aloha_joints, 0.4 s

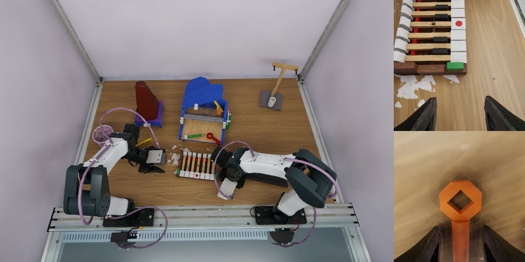R joints 53 90 44 -45 -1 -103, 140 -119 14, -1 0 -100, 42 91 -1, 37. L joints -5 81 44 -56 45 94, 190 169 88, -10 -70 -71, -99 13 1, 43. Camera -146 26 968, 50 0 -87, -1 -100 -1
[-0.085, 1.422, 0.766, -0.973, 0.784, 1.639, 0.48, 0.921, 1.575, 0.774, -0.778, -0.011, -1.790, 0.41]

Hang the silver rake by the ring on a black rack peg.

[-0.085, 1.422, 0.766, -0.973, 0.781, 1.639, 0.49, 0.927, 1.564, 0.764, -0.774, -0.004, -1.784, 0.00]
